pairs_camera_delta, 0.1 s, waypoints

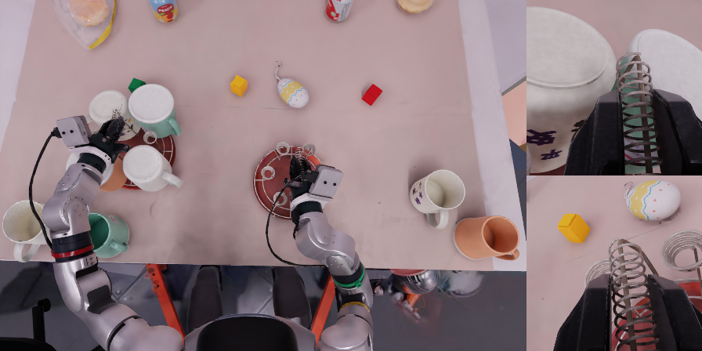R 74 -28 733, -11 -82 56, 89 18 42, 17. L -309 -114 746, 17 -80 58, 91 -10 -40, 14. Camera 853, 2 -26 -97

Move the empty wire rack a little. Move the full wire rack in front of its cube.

R: position x=+0 y=+0 z=+0 rotation rx=-0.2 ry=-0.2 rz=-0.1 grip=-17 | L: position x=+0 y=+1 z=+3 rotation rx=-0.6 ry=+0.3 rz=+0.0 grip=-14
